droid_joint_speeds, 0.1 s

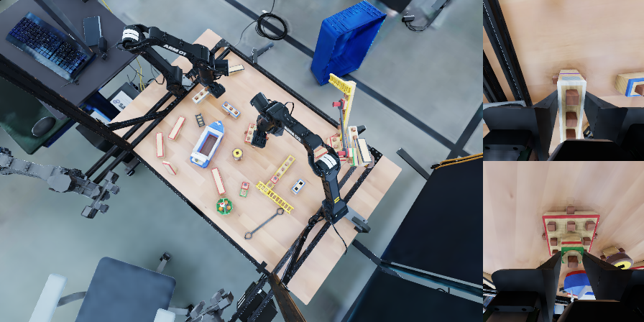R joints -11 126 104 -55 -10 144, 76 13 79, -11 23 -97, -91 -42 1, 31. L joints 41 70 33 -52 1 -43, 102 336 47, -1 0 -100, -10 -100 0, 31. Camera -271 -193 1109, 18 16 -97, 65 -76 0

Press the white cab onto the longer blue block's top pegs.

[0.02, 0.00, -0.01, 0.01, 0.04, 0.00, 0.38, 0.01, 0.04, 0.02, -0.02, 0.00, 0.01, 1.00]
